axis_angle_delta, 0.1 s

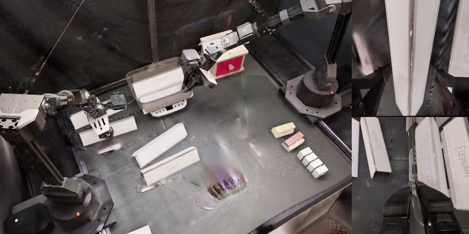R 198 -8 117, 3 71 -71, 100 -5 -1, 3. L 236 290 13, -2 -19 -98, 100 -8 0, 62. Camera -388 331 928, 50 -26 -82, -46 -89 0

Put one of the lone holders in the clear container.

right position: 0.0 0.0 0.0; gripper: 0.0
left position: -0.1 0.0 0.1; rotation: 0.98 0.12 0.17 0.6; gripper: 2.0
